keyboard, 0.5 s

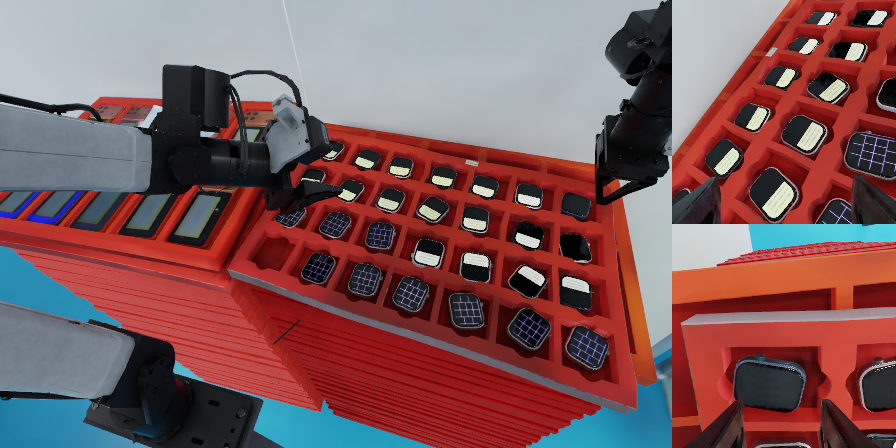R 348 438 379, 0 100 -1, -39 -1 -92, 39. L -59 344 376, 80 50 34, 16 36 -92, 65. Camera 465, -11 77 62, 99 14 0

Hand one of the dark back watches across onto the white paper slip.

R> r2 s1 x1
